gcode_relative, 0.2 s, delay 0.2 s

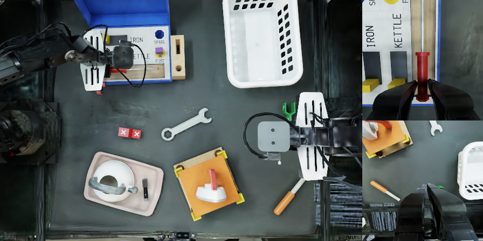R -6 -206 277, 0 24 -97, 100 1 0, 0. L 179 213 73, 0 -17 -98, -100 -2 0, 16. Camera 0 -2 857, 4 1 -100, 0 -100 -1

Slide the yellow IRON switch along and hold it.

T1 G91 G1 X0.1 Y0.4 Z0.5
T2 G91 G1 X0.8 Y0.6 Z-1.3 A0.0 B0.0 C0.0 S0.0
